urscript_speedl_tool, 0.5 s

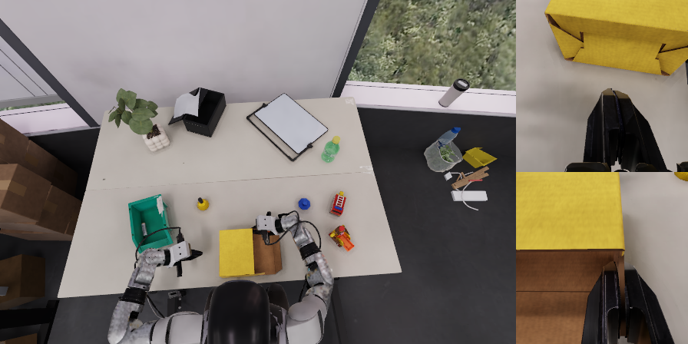R -23 962 219, -85 52 -5, -6 0 100, 2. L -202 933 133, 74 65 17, 23 -1 -97, 0. Camera 1002, 0 90 43, 100 0 0

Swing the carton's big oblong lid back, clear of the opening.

speedl(in_tool([0.037, 0.005, -0.015, 0.03, -0.06, -0.09]), a=5) # right
rq_move(255) # right
speedl(in_tool([0.011, -0.009, -0.042, 0.03, 0.04, -0.03]), a=5) # left
rq_move(255) # left
